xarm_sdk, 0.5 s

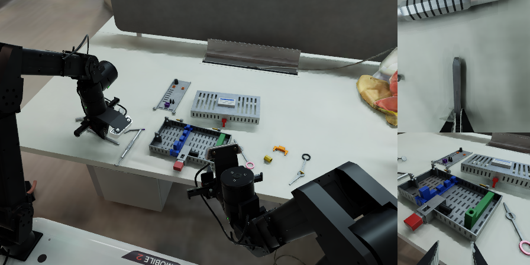R 275 -74 84, 81 50 -31, 52 -85 1, 29. L 353 291 12, 0 0 -100, -97 22 0, 5. Camera -213 -181 690, 68 21 -70, 30 -95 0
right.set_servo_cartesian([275.4, -73.8, 83.9, 177.9, -72.0, 33.6])
right.set_gripper_position(276)
left.set_servo_cartesian([353.4, 290.9, 12.2, 179.9, -0.1, -102.9])
left.set_gripper_position(49)

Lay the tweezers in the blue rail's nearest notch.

right.set_servo_cartesian([275.3, -73.8, 83.7, 177.8, -71.9, 33.7])
right.set_gripper_position(282)
left.set_servo_cartesian([357.2, 268.6, 53.3, 179.9, -0.1, -102.6])
left.set_gripper_position(0)
